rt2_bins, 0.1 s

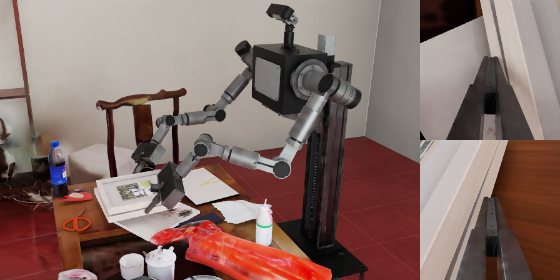R 653 -66 54, 66 40 -64, 31 -91 -25, 0. L 646 218 63, 55 -29 -78, -15 -96 25, 0. Camera 944 1676 864, -32 -88 -34, -94 34 0

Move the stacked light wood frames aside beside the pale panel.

0 130 142 127 128 129 130 255 130 142 128 128 128 128 255
